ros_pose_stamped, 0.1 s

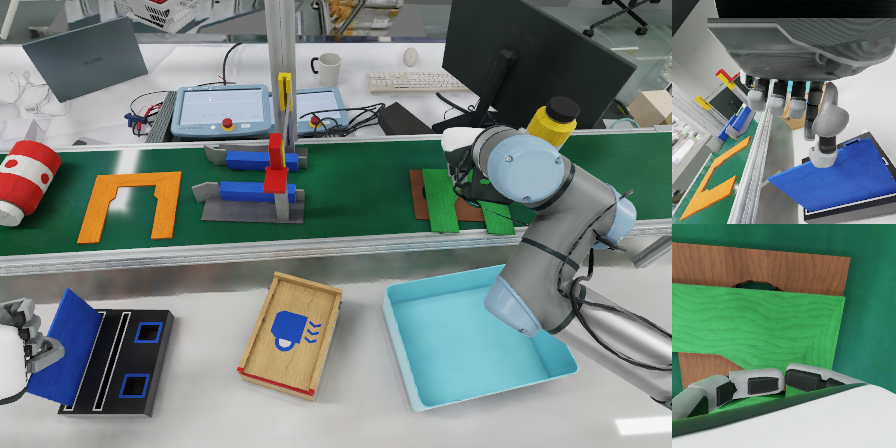R 714 -292 208, 0 0 -100, 100 3 0, 0, tips -24 113 197, -22 128 202, -33 93 138, -54 91 136, -77 93 132. L 380 442 204, 50 4 -87, 4 -100 -3, 19, tips 4 111 195, 7 147 197, 21 107 130, 41 110 127, 63 116 119. Camera 182 11 825, 56 -6 -83, -4 -100 5
right_pose: {position: {x: 0.7140, y: -0.2922, z: 0.2079}, orientation: {x: 0.696, y: 0.718, z: 0.001, w: 0.001}}
right_gripper: {position: 0.0000}
right_thumb: {thumb_x: -0.0241, thumb_y: 0.1126, thumb_z: 0.1970}
right_index: {index_x: -0.0220, index_y: 0.1280, index_z: 0.2023}
right_middle: {middle_x: -0.0333, middle_y: 0.0930, middle_z: 0.1378}
right_ring: {ring_x: -0.0541, ring_y: 0.0908, ring_z: 0.1361}
right_little: {little_x: -0.0769, little_y: 0.0932, little_z: 0.1318}
left_pose: {position: {x: 0.3799, y: 0.4422, z: 0.2038}, orientation: {x: -0.966, y: -0.017, z: -0.257, w: 0.019}}
left_gripper: {position: 0.0188}
left_thumb: {thumb_x: 0.0043, thumb_y: 0.1107, thumb_z: 0.1946}
left_index: {index_x: 0.0073, index_y: 0.1473, index_z: 0.1971}
left_middle: {middle_x: 0.0207, middle_y: 0.1066, middle_z: 0.1304}
left_ring: {ring_x: 0.0413, ring_y: 0.1095, ring_z: 0.1266}
left_little: {little_x: 0.0627, little_y: 0.1156, little_z: 0.1190}

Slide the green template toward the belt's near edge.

right_pose: {position: {x: 0.7138, y: -0.2913, z: 0.2018}, orientation: {x: 0.695, y: 0.719, z: 0.001, w: 0.000}}
right_thumb: {thumb_x: -0.0243, thumb_y: 0.1119, thumb_z: 0.1975}
right_middle: {middle_x: -0.0333, middle_y: 0.0930, middle_z: 0.1379}
right_ring: {ring_x: -0.0541, ring_y: 0.0908, ring_z: 0.1363}
left_pose: {position: {x: 0.3799, y: 0.4422, z: 0.2038}, orientation: {x: -0.966, y: -0.016, z: -0.256, w: 0.019}}
left_gripper: {position: 0.0260}
left_thumb: {thumb_x: 0.0043, thumb_y: 0.1110, thumb_z: 0.1944}
left_index: {index_x: 0.0073, index_y: 0.1470, index_z: 0.1970}
left_middle: {middle_x: 0.0207, middle_y: 0.1066, middle_z: 0.1302}
left_little: {little_x: 0.0626, little_y: 0.1156, little_z: 0.1189}
